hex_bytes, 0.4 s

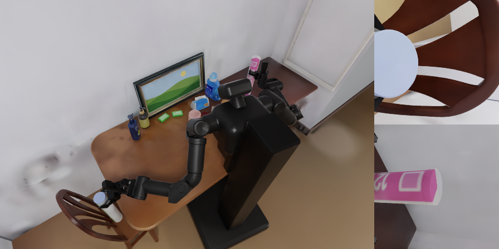R 566 1098 1442, 4 25 97, 100 0 -4, 107. L -503 1266 441, -83 46 -31, -34 1 94, 65. Camera 1359, 0 78 62, 100 0 0

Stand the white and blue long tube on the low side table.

8008008008008008000009FA8086F676F7FB84BC48
